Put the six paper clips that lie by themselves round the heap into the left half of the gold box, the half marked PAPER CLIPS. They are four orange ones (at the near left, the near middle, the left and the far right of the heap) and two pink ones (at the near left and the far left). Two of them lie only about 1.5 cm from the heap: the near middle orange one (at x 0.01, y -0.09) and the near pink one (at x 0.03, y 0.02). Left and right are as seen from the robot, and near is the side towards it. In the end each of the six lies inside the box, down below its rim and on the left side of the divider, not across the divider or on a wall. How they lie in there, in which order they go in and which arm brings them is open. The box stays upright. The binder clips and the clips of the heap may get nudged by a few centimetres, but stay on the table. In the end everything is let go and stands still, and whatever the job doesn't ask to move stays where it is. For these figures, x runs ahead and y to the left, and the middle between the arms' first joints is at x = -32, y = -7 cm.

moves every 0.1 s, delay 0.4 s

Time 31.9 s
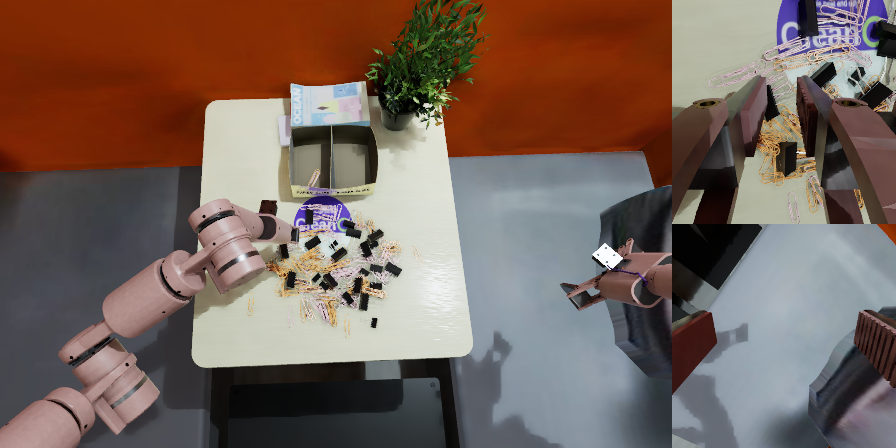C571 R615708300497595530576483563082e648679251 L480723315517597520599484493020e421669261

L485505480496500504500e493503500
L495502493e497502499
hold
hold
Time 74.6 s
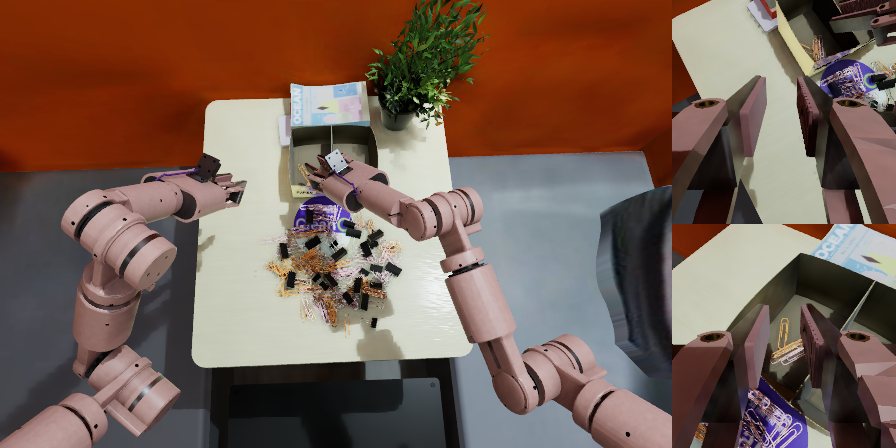C571 R495711354454566559580501560021e568668251 L462688333525583550589499455021e427670257

R488505476491501503500e500499500
R486507469489502503500e500500499
R485509461486502502500e499498500
R487509456485503501500e499498500
R490510451484505500500e499499500
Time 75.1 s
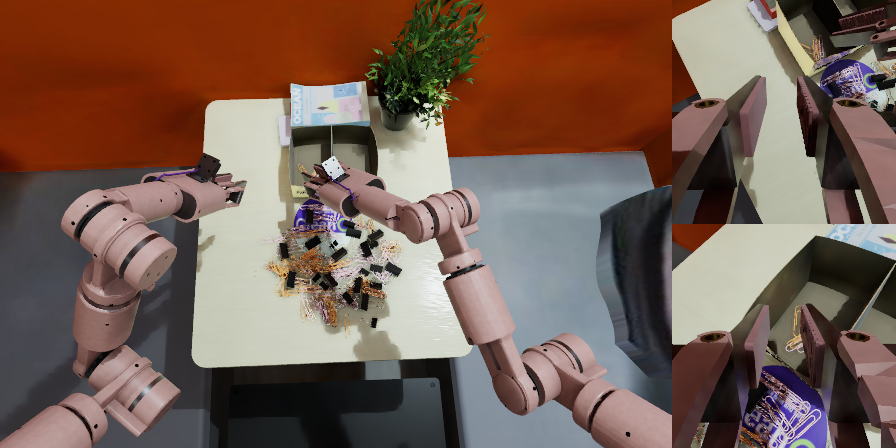C571 R492713348454570554580507559021e568668250 L462688333525583550589499455021e427670257

R495512447483506498500e499498500
R500512446483506496500e499497501
R505512446483507494500e499497501
R512512446484508492500e500497501
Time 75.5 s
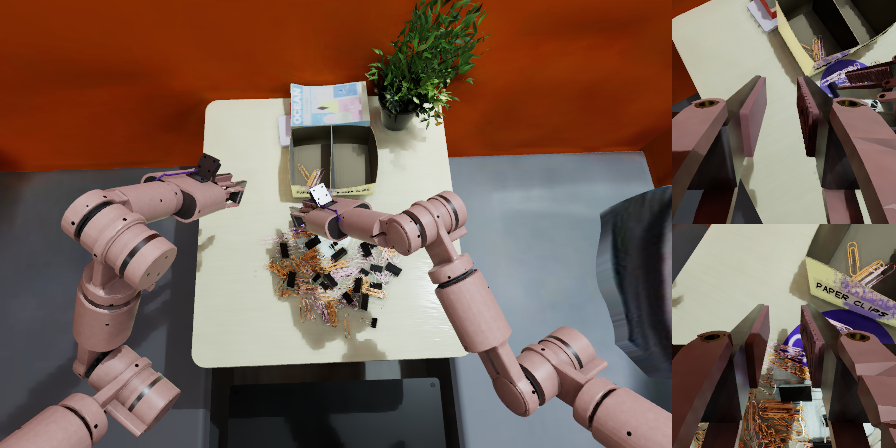C571 R487717332454578542582520553021e567668250 L462688333525583550589499455021e427670257

R517510448486509491500e501499500
R521509452487510490500e500499500
R524508456489510489500e500498501
R526505462492509488500e500498501
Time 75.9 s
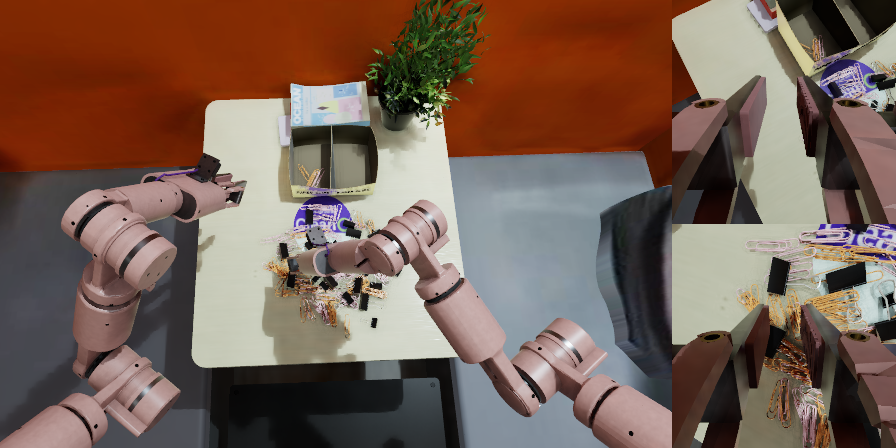C571 R489723305465591520590527534021e567666250 L462688333525583550589499455021e427670257

R526503468493508489500e500498501
R523502473495508490500e500498501
R520501480497507491500e500498501
R515500486498504494500e500499500
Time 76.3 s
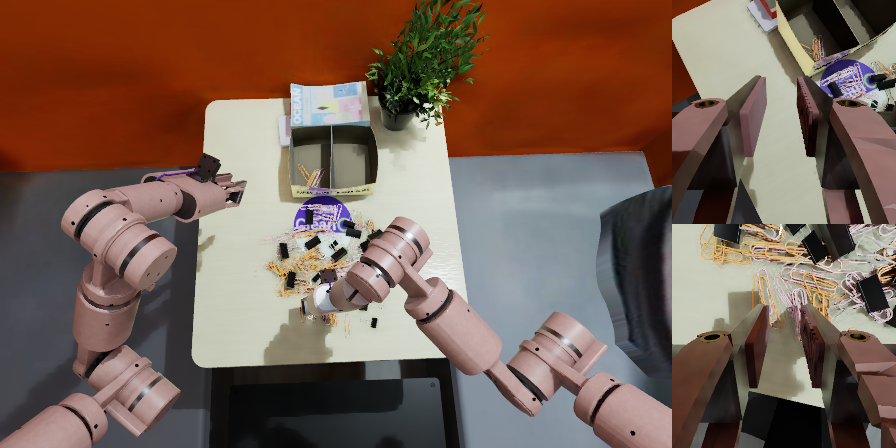C571 R500727284484598506598515515021e567666250 L462688333525583550589499455021e427670257

R509500492499502497500e501500500
R503500498e500500500
hold
hold
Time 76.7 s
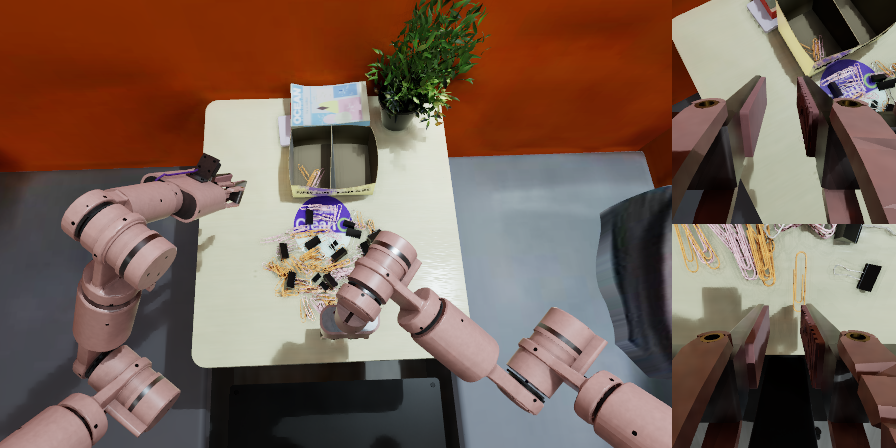C571 R509728274498600501600502503021e567665251 L462688333525583550589499455021e427670257

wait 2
R504503503
R509505506
R507504505
R506505505500499500500
R506507505
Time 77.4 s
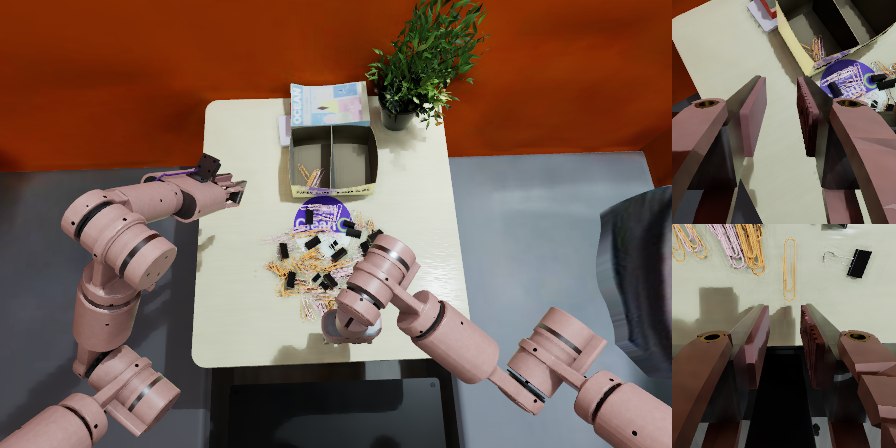C571 R511728271500600500600500502021e568666251 L462688333525583550589499455021e427670257

R506510504
R504511502
R502511501
R501512500
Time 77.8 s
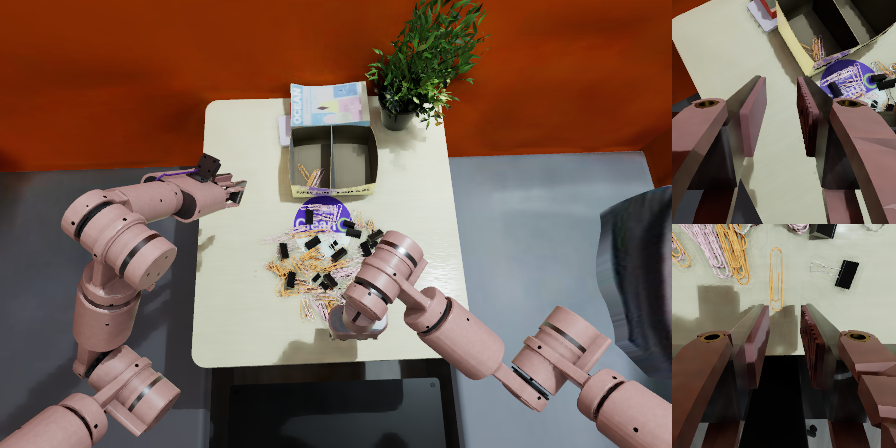C571 R514730274500600500600500503021e570667252 L462688333525583550589499455021e427670257

R501508500
R501504500
R500502499
R500501498
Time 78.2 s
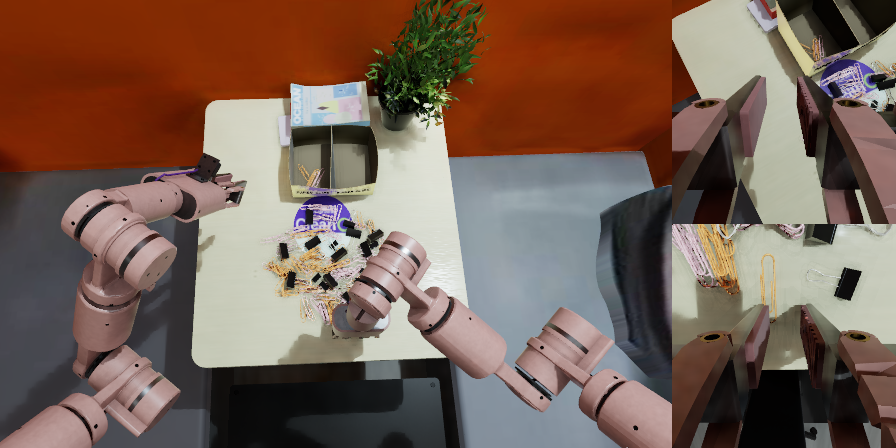C571 R514734274499600500600501503021e572669251 L462688333525583550589499455021e427670257

R500500493
R500500489
R500500494
R500500494
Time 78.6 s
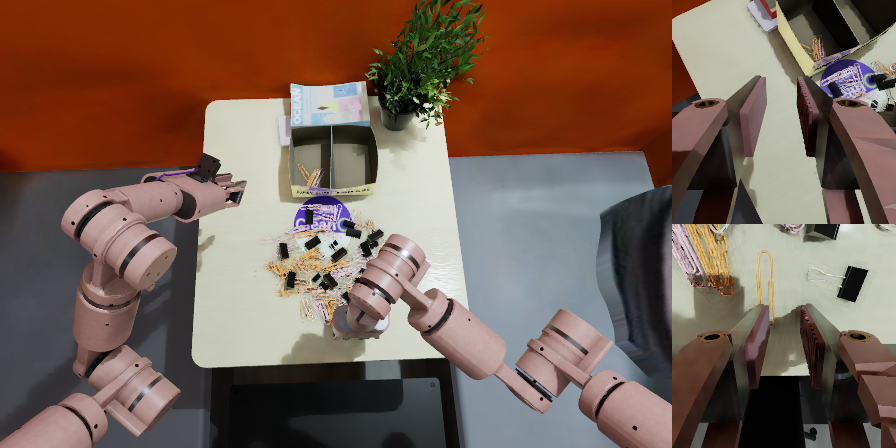C571 R515736274500600500600500503021e572670251 L462688333525583550589499455021e427670257

R500500491
R500501491
R500501495
R500498499
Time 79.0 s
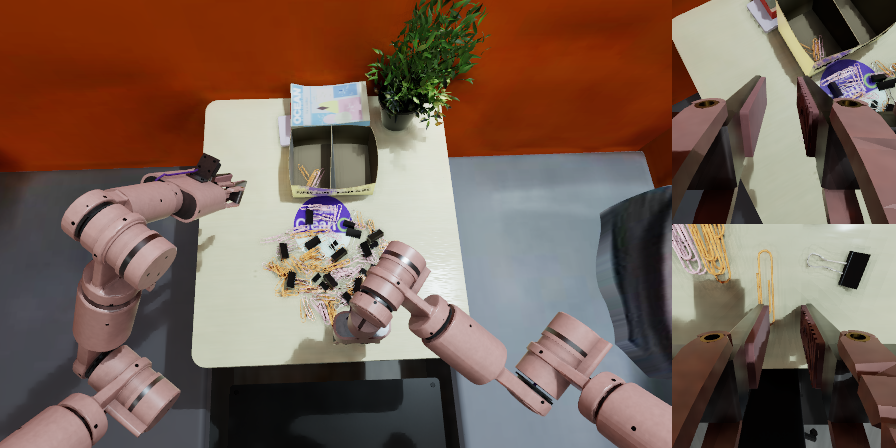C571 R515736272499600500600501503021e573671250 L462688333525583550589499455021e427670257

R501496499
R493489510
R485484520
R490489512
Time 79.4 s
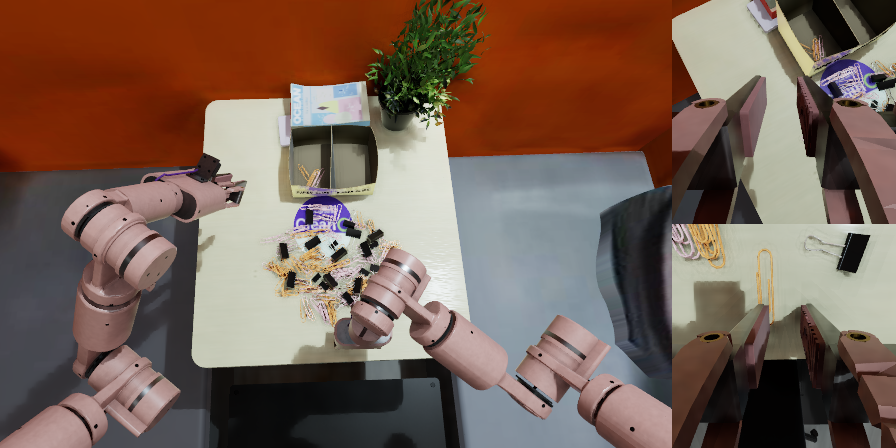C571 R516736270500600501600500502021e573672249 L462688333525583550589499455021e427670257

R498497502
hold
hold
R501502501
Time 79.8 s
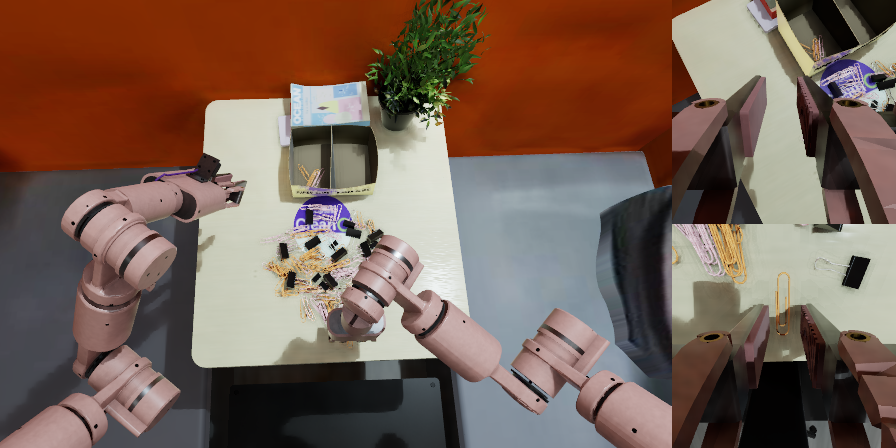C571 R513732273500600500600500503021e570668251 L462688333525583550589499455021e427670257

R501503502
R501504502
R502504501
R502503501
R501502501
R500502501
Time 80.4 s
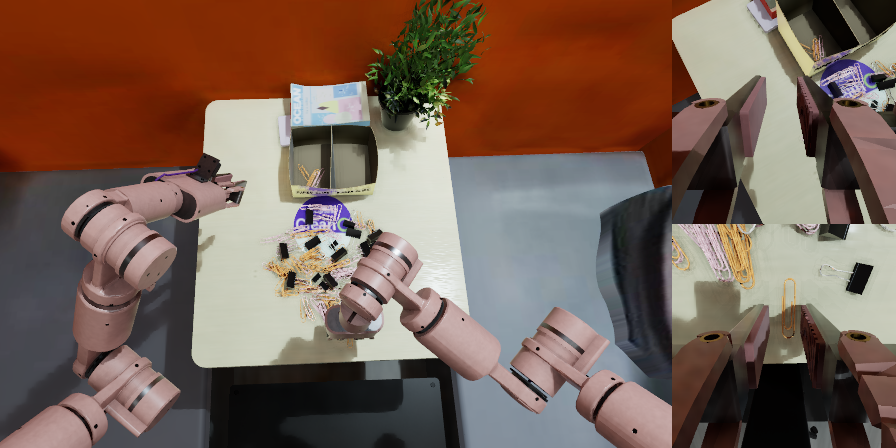C571 R512732274500600500600500503021e569667251 L462688333525583550589499455021e427670257

R500503500
R501503500
R500502500
R500502500
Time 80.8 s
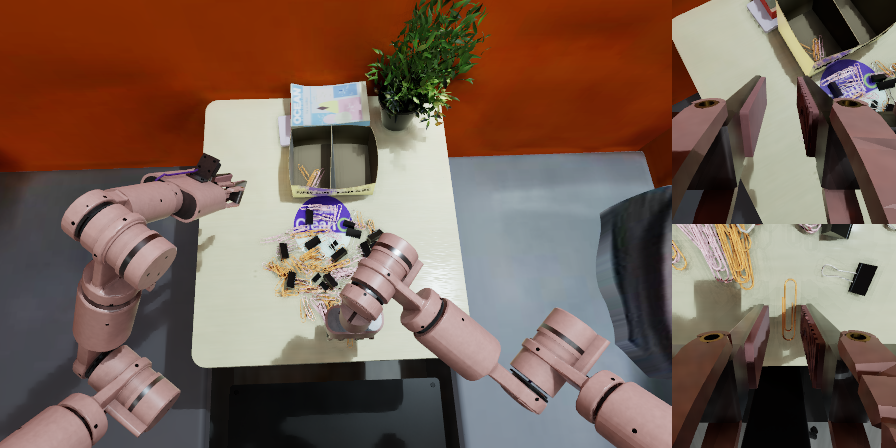C571 R512733274500600500600500503021e569667251 L462688333525583550589499455021e427670257

R501503500
R501503500
R500502500
R500502500
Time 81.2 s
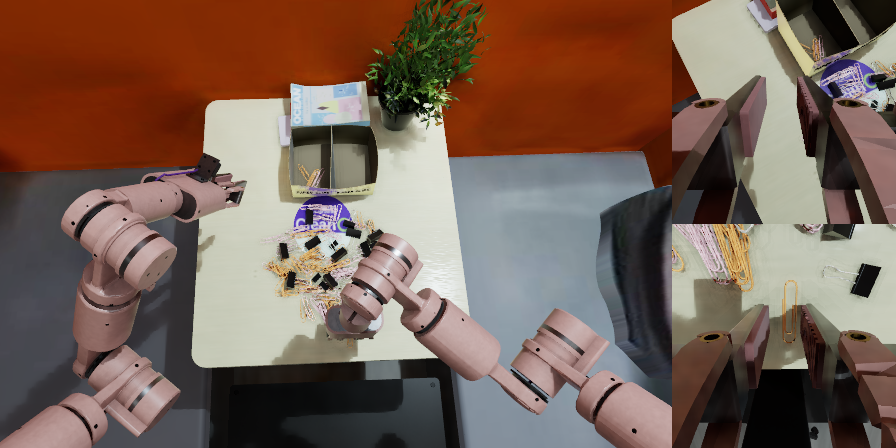C571 R512734274500600500600500503021e569668251 L462688333525583550589499455021e427670257

R500502500
R500503500
R500503500
hold
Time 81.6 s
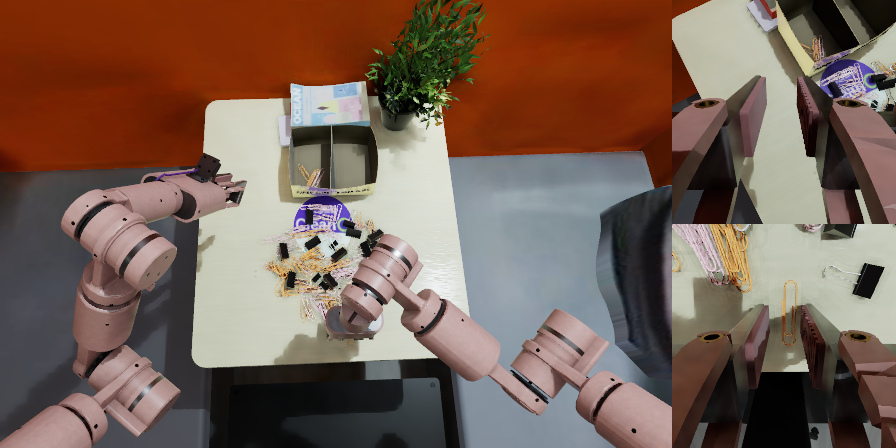C571 R512735274499600500600501503021e570668251 L462688333525583550589499455021e427670257

hold
hold
hold
hold
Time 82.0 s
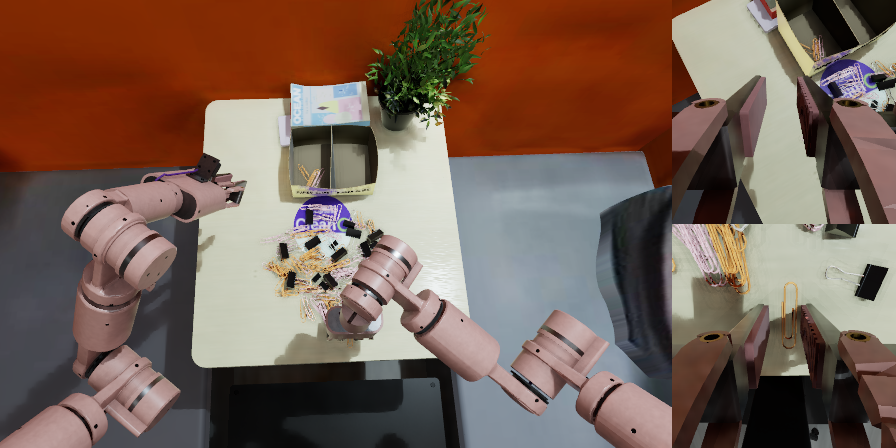C571 R512736274500600500600500503021e570668250 L462688333525583550589499455021e427670257

hold
R500501500
R500501501500500499493
R500500500500500499493
R500500499500500500495
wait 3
R500500500500500500494
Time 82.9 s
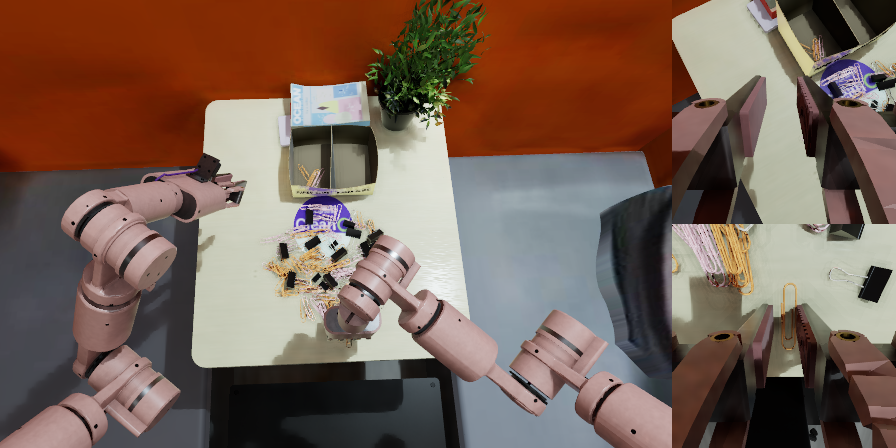C571 R512736274500600500600500504015e569668250 L462688333525583550589499455021e427670257

R500500500500500500494
hold
hold
hold
hold
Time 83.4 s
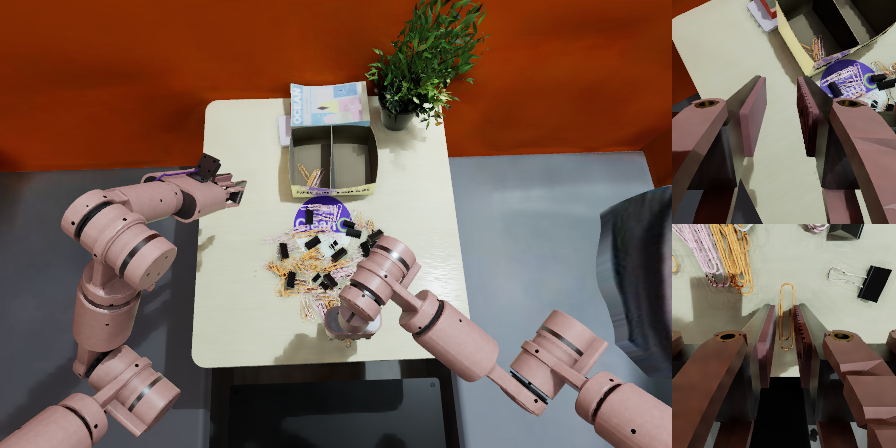C571 R512736274500600500600500503012e569668250 L462688333525583550589499455021e427670257

R500499500506500500500
R500499500512500500500
R500499499513499500500
R500499499513499500500
R500499499513500500500
R500499498513500500500
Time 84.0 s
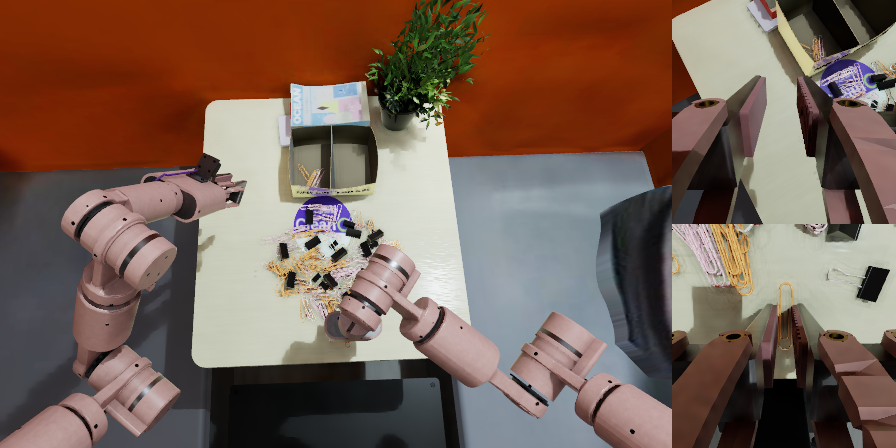C571 R512736274500600507600500503010e570670249 L462688333525583550589499455021e427670257

R500499498513499500500
R500500498513499500500
R500496498508500500500
R500491498
